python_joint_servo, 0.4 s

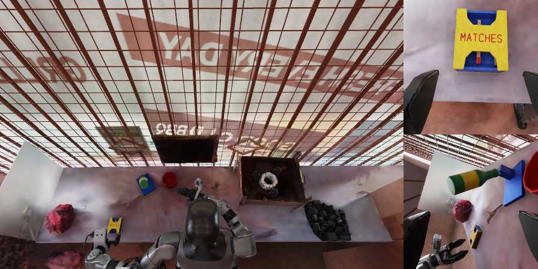R joints -37 -4 31 3 85 31 5, 254 145 136, 33 94 0, 32 -11 -94, 81. L joints 28 47 61 36 -17 8 -72, 46 470 41, 68 2 -74, 4 -100 2, 81. Camera -89 0 1191, 54 3 -84, 4 -100 -2
right.servo_j([-0.651, -0.072, 0.538, 0.053, 1.481, 0.549, 0.087])
right.gripper.move(0.081)
left.servo_j([0.495, 0.825, 1.069, 0.629, -0.297, 0.138, -1.265])
left.gripper.move(0.081)

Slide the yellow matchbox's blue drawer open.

right.gripper.move(0.082)
left.servo_j([0.422, 0.844, 1.004, 0.688, -0.256, 0.108, -1.229])
left.gripper.move(0.082)
